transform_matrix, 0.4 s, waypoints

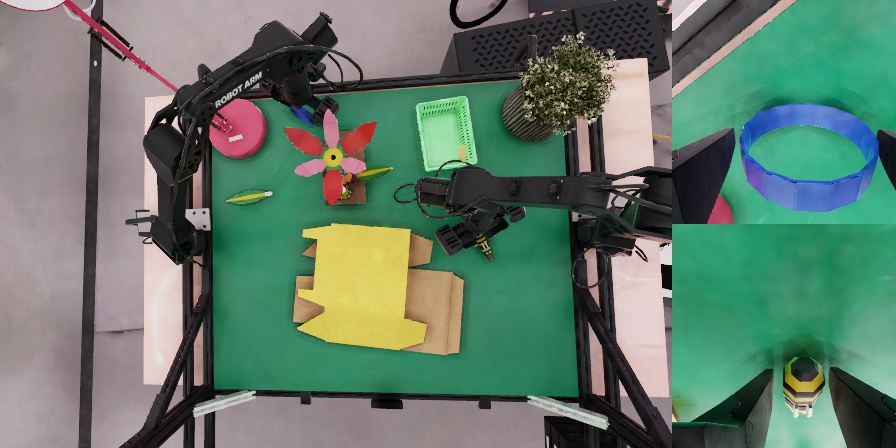R -9 -226 16, -46 -26 -85, 45 -89 2, 29. L 303 173 43, -10 8 -99, -57 -82 0, 75. Camera 0 1 854, 4 12 -99, -2 -99 -12
right matrix: 0.760 0.454 -0.465 -0.009 0.376 -0.891 -0.256 -0.226 -0.530 0.020 -0.847 0.016; gripper: 0.029
left matrix: 0.813 -0.574 -0.101 0.303 -0.569 -0.819 0.075 0.173 -0.125 -0.004 -0.992 0.043; gripper: 0.075

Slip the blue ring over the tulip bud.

right matrix: 0.759 0.455 -0.465 -0.009 0.375 -0.890 -0.257 -0.227 -0.531 0.021 -0.847 0.015; gripper: 0.000
left matrix: 0.812 -0.574 -0.102 0.301 -0.569 -0.819 0.076 0.174 -0.127 -0.003 -0.992 0.040; gripper: 0.027
